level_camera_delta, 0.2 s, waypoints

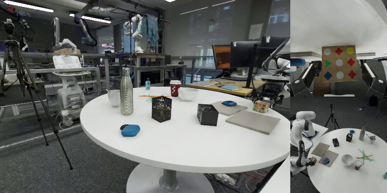R 696 264 792, -72 50 -47, 53 -4 -85, 87. Camera 300, 0 26 97, 100 -1 0

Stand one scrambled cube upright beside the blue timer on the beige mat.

R500506496502499499501
